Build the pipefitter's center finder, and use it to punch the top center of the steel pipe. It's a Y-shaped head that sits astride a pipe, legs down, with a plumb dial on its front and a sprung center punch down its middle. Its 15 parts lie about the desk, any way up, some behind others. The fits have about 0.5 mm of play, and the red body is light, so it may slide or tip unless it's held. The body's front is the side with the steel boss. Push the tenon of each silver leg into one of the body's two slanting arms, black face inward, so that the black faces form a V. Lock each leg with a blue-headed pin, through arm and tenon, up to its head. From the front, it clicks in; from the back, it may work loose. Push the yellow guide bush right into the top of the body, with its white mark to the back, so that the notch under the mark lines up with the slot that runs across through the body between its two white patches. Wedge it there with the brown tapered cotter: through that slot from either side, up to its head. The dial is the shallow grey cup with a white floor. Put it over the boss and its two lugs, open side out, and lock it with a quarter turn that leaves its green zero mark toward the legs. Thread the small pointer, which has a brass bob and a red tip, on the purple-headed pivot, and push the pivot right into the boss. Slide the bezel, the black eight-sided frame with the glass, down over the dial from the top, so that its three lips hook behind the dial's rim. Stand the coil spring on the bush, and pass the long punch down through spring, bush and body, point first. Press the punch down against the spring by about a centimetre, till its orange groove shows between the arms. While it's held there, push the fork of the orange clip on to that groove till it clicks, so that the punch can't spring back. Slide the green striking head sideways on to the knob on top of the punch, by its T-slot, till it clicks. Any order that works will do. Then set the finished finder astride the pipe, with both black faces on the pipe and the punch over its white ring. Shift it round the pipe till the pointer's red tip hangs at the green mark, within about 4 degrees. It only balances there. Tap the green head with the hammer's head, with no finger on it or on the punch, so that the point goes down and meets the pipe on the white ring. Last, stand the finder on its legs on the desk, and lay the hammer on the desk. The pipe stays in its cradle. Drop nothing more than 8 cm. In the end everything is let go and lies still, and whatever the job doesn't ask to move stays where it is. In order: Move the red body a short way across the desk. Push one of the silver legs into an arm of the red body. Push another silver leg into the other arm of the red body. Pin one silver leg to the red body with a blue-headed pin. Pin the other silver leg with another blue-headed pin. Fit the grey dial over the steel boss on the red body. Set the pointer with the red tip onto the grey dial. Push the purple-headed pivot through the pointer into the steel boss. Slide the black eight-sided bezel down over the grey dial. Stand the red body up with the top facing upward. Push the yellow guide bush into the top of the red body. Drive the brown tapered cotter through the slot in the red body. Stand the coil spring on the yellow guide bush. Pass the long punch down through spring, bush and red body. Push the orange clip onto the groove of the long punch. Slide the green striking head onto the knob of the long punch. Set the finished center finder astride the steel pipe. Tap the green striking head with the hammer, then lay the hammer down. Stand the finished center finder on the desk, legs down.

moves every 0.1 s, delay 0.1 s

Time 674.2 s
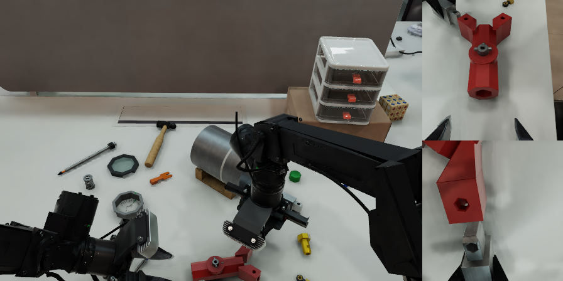C539 R526648358499600500418499558018 L482641331585551514517499402049

hold
L510505501
L520510503500500499500
L522513505
L519512508
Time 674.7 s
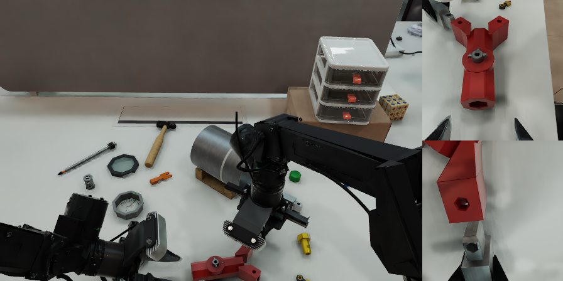C539 R526648358500600500418500558018 L487643331585550513516498401049

L516510509
L514509508
L510506506
L507505505
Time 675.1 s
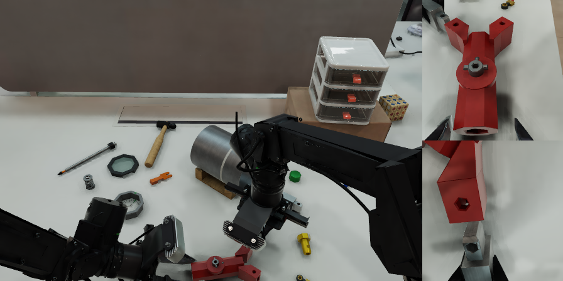C539 R526648358500600500418500558018 L493646333586550513516498401049

L502503505
L499502506
L499502505
L499502504
